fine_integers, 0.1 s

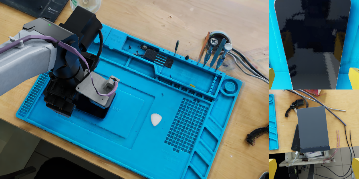R 274 -296 311, 47 1 -88, 1 -100 -1, 93. L 330 259 34, 2 0 -100, -99 -12 -2, 92. Camera 161 -13 783, 29 20 -94, 51 -86 -2
27410,-29580,31113,-30337,-31,-7663,9300,32984,25921,3425,-23356,20804,-169,9176

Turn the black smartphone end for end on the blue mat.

27407,-29575,31119,-30334,-32,-7664,9300,32756,25906,1370,-23563,20886,19,9300
